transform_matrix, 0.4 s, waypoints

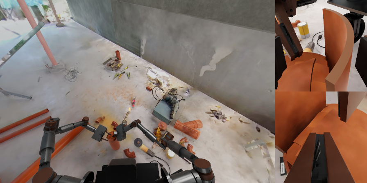R 396 171 350, -12 75 -65, 99 17 1, 0. L 381 222 365, -39 -89 -24, -90 42 -12, 54. Camera -47 -55 1486, 69 -2 -73, -4 -100 0
right matrix: -0.122 0.985 -0.122 0.396 0.639 0.172 0.750 0.171 0.759 0.013 -0.650 0.350; gripper: 0.000
left matrix: -0.209 -0.898 -0.387 0.381 -0.167 0.422 -0.891 0.222 0.964 -0.122 -0.238 0.365; gripper: 0.054

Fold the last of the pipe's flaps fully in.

right matrix: -0.122 0.985 -0.122 0.397 0.639 0.172 0.750 0.171 0.759 0.013 -0.650 0.350
left matrix: -0.213 -0.899 -0.383 0.410 -0.164 0.420 -0.893 0.207 0.963 -0.127 -0.237 0.367
